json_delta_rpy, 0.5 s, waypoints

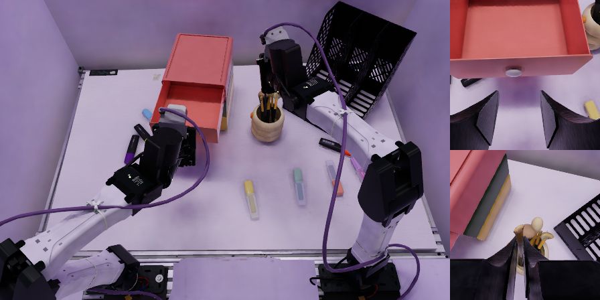R 481 -77 252, 87 22 -43, 26 -97 2, 6. L 300 147 206, 91 -16 -39, -17 -99 0, 49. Camera -184 20 942, 53 2 -85, -1 -100 -3

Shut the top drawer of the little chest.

{"right": {"position": {"x": 2.4, "y": 2.6, "z": -38.0}, "rotation": {"roll": 1.1, "pitch": -2.2, "yaw": 0.1}, "grip": 0.00}, "left": {"position": {"x": 39.8, "y": -5.2, "z": 6.1}, "rotation": {"roll": -0.7, "pitch": -1.2, "yaw": 0.3}}}
